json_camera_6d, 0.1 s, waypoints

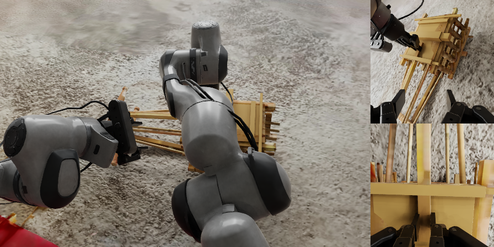R 82 -32 1101, 8 67 74, 15 -74 66, 19. L -120 35 849, 53 3 85, 25 95 -19, 66. Camera 986, 0 -70 -71
{"right": {"position": [0.082, -0.032, 1.101], "rotation": [-0.986, -0.059, 0.159, 0.150, -0.739, 0.656], "gripper": 0.019}, "left": {"position": [-0.120, 0.035, 0.849], "rotation": [0.812, -0.316, -0.491, 0.252, 0.948, -0.193], "gripper": 0.066}}

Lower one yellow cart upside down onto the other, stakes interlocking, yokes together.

{"right": {"position": [0.079, -0.014, 1.115], "rotation": [-0.985, -0.092, 0.143, 0.164, -0.735, 0.658], "gripper": 0.000}, "left": {"position": [-0.120, 0.036, 0.850], "rotation": [0.811, -0.318, -0.490, 0.252, 0.947, -0.197], "gripper": 0.066}}
